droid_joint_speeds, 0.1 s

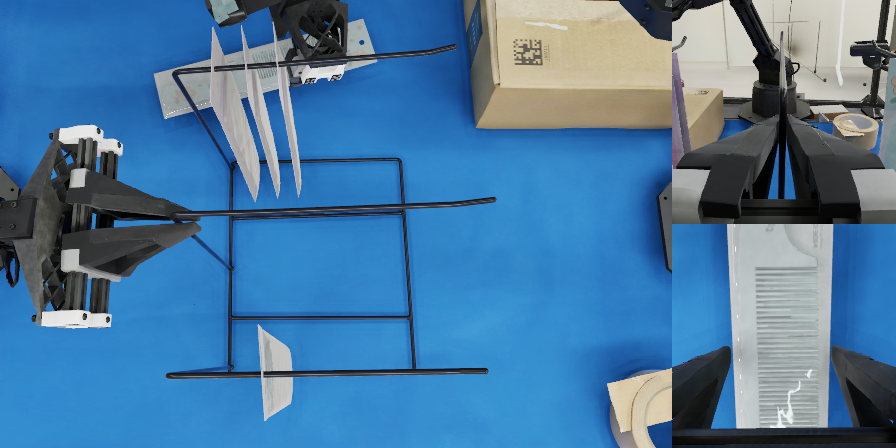R joints -27 40 -20 15 55 -43, 209 60 51, -8 28 -96, 96 30 1, 60. L joints -20 -17 71 -25 -68 14, -49 122 260, 4 -98 17, -100 -4 0, 2. Camera -150 5 680, 23 0 -97, 1 -100 0

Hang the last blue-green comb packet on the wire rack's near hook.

[-0.04, -0.92, 0.81, -0.26, -0.24, 0.36, 0.30, 0.00, 0.00, 0.00, 0.00, 0.00, 0.00, 1.00]
